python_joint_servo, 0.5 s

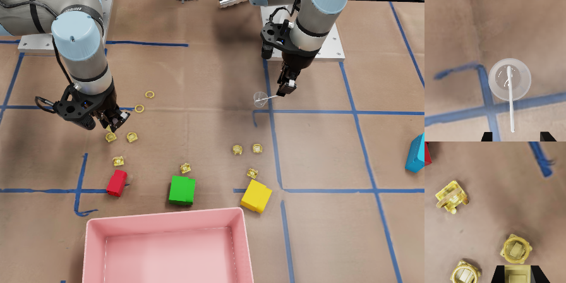R joints 98 -82 131 -139 -90 35, 395 -187 47, 0 0 -100, -46 -89 0, 21. L joints -83 -73 -145 -53 86 107, 294 255 85, -1 -8 -100, -98 19 0, 36. Camera 866 16 804, -49 6 -87, 2 100 6
right.servo_j([1.709, -1.439, 2.285, -2.430, -1.577, 0.619])
right.gripper.move(0.021)
left.servo_j([-1.455, -1.273, -2.532, -0.926, 1.502, 1.876])
left.gripper.move(0.036)

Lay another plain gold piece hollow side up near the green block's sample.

right.servo_j([2.021, -1.173, 1.989, -2.398, -1.579, 0.437])
right.gripper.move(0.011)
